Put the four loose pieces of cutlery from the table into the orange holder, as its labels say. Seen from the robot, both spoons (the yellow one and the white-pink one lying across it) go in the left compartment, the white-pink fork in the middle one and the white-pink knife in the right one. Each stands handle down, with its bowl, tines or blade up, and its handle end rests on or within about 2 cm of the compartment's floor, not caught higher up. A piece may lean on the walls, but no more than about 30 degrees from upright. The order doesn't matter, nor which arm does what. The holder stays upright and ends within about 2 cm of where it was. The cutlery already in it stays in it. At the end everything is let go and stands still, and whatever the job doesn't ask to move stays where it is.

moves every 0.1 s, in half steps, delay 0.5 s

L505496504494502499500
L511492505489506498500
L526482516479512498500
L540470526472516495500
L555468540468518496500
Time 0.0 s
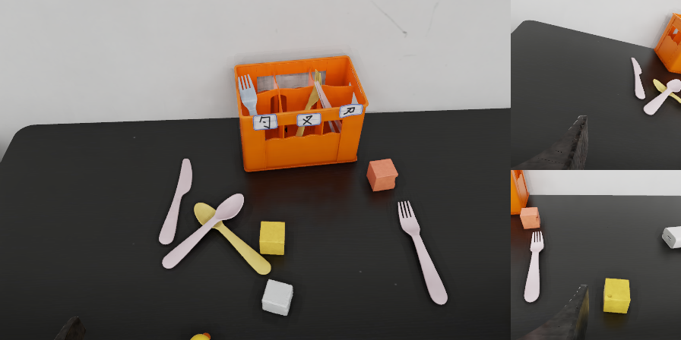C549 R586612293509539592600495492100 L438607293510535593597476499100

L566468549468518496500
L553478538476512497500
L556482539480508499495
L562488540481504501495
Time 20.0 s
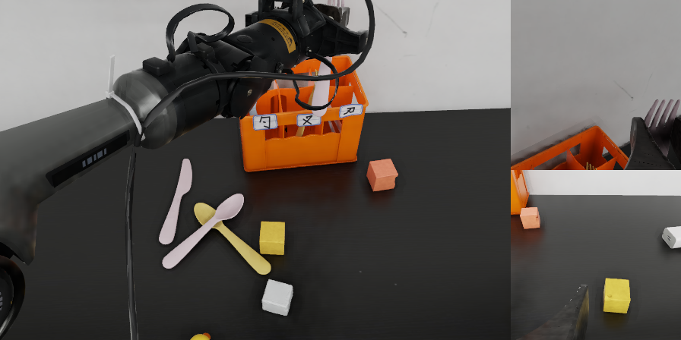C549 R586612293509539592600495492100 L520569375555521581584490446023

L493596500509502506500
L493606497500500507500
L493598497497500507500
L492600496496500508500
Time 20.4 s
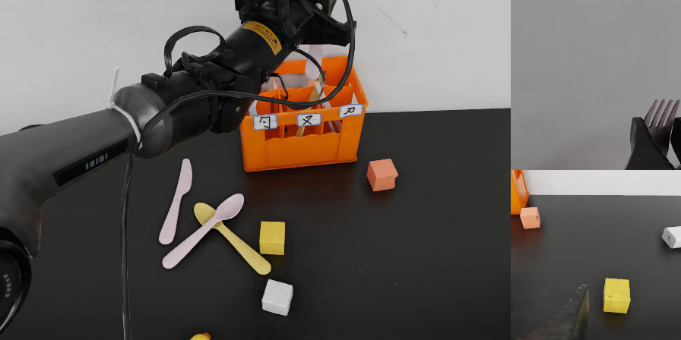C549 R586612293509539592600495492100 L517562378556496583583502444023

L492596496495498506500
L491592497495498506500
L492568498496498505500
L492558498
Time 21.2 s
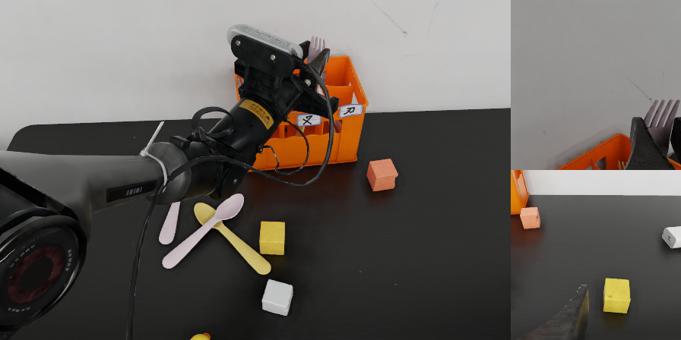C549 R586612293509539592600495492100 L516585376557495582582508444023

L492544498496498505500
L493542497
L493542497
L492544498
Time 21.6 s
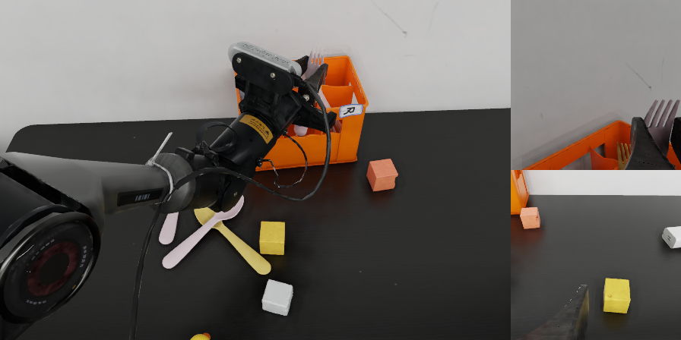C549 R586612293509539592600495492100 L516591376557496582582508443023

L492542498495500503500
L492540498493500505500
L493540497493500505500
L495540496495500506500
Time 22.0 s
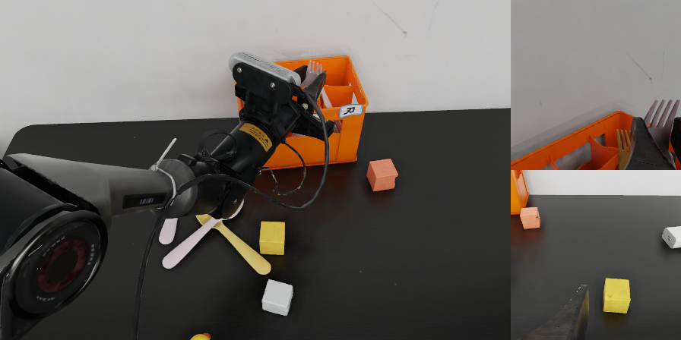C549 R586612293509539592600495492100 L515594376557497582582508444023

L495540496495500506500
L496540498495500506500
L496538498493500505500
L497536499492500506500
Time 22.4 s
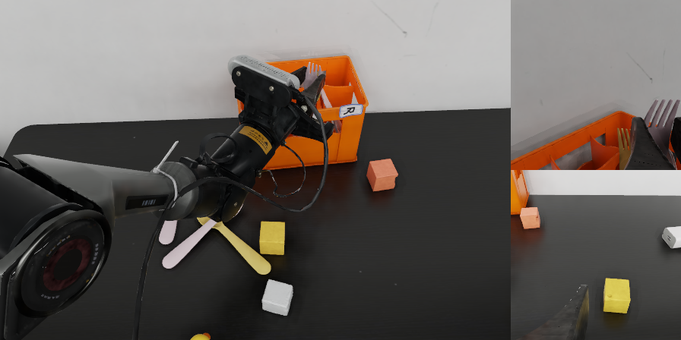C549 R586612293509539592600495492100 L515594376557496582582508444023

L497534499492500506500
L500530500493500505500
hold
L503476501505500497500
L501468502507500495500
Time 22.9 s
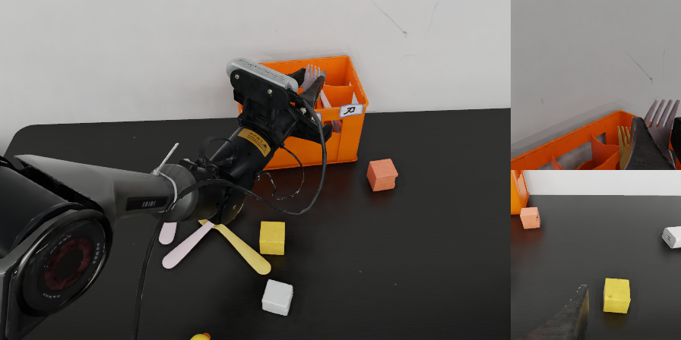C549 R586612293509539592600495492100 L515594375557495582582508444023

L501468502507500495500
L501470502507500495500
L501474502505500497500
L501480502
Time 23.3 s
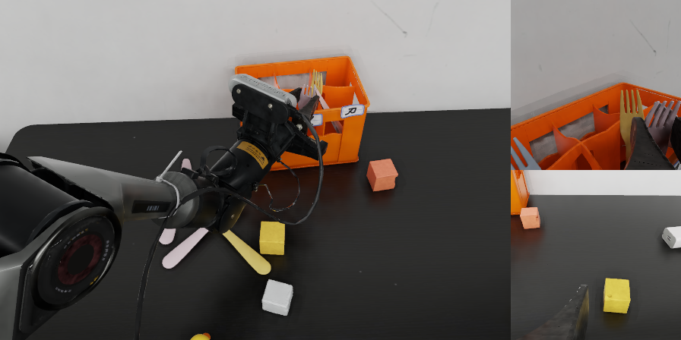C549 R586612293509539592600495492100 L514603375556503583582509444023

L501484502
L501490502
L500496500
hold
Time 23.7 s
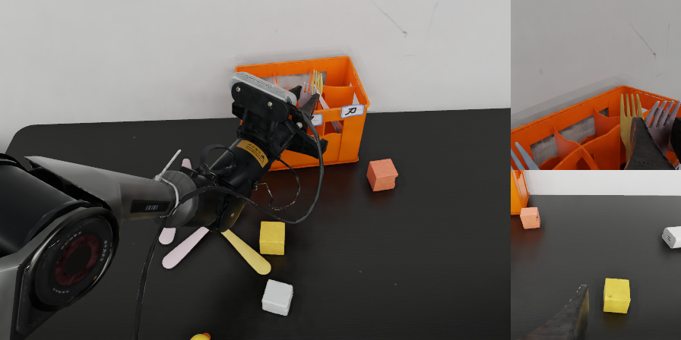C549 R586612293509539592600495492100 L514602375556502583582509444023

hold
hold
L500500500500500500514
L500500500500500500511
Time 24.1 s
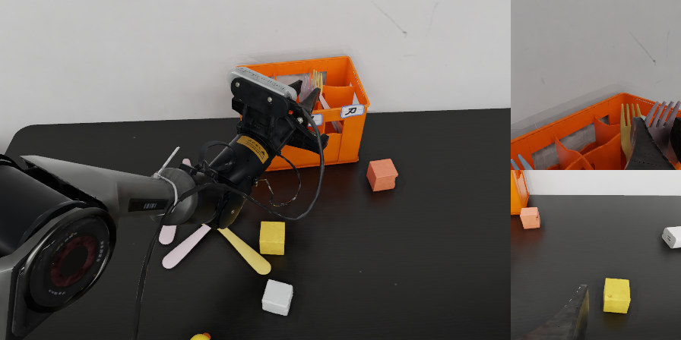C549 R586612293509539592600495492100 L514600376556500583583509444023

L500500500500500500505
hold
hold
hold
hold
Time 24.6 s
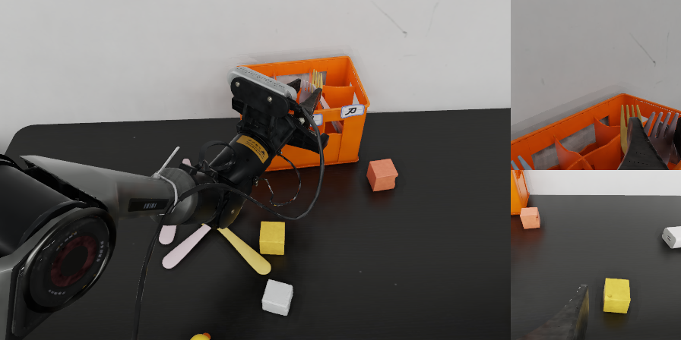C549 R586612293509539592600495492100 L514600376556500583583509444031

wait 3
L497496495
L492492488
L481480472
L469474456
L463476450488498504500
L460478450480496506500
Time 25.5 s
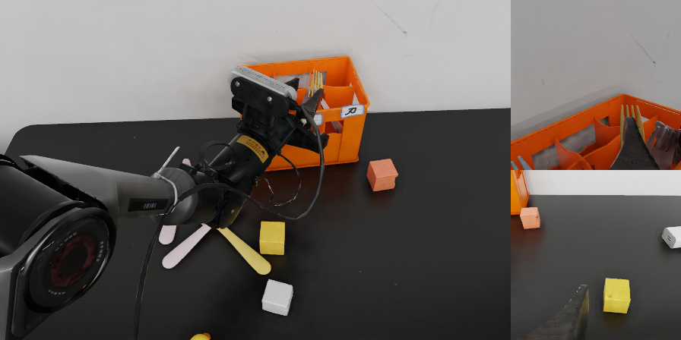C549 R586612293509539592600495492100 L514599376556500583583509444034

L461496464468492510500
L460516474458488512500
L454536486450486515500
L449548489445484516500
